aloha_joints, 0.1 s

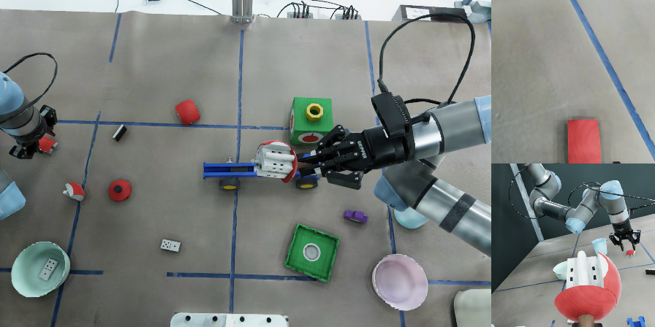R joints 44 -63 77 26 137 38, 396 -135 255, -19 93 -31, 96 10 -27, 16. L joints -46 -103 -95 -99 -105 -119, 521 497 49, 11 28 -95, 93 -36 0, 50. Camera 195 -22 807, 35 0 -94, 2 -100 1
[-0.812, -1.804, -1.650, -1.719, -1.836, -2.083, 0.57, 0.760, -1.096, 1.336, 0.450, 2.397, 0.664, 0.18]

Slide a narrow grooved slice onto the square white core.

[-0.807, -1.806, -1.622, -1.746, -1.835, -2.091, 0.56, 0.760, -1.096, 1.336, 0.450, 2.397, 0.664, 0.00]
